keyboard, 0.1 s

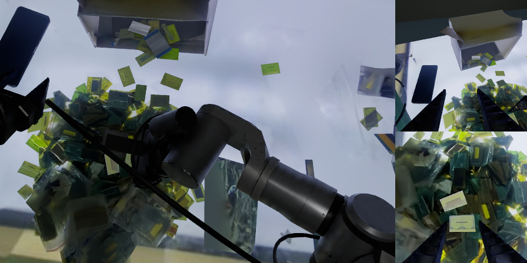R -130 971 185, -54 84 9, 16 0 99, 54. L -281 781 287, 30 55 78, 94 -2 -35, 54. Camera 1004, 0 97 24, 100 0 0

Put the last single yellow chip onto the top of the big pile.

R> r13 w1 x1
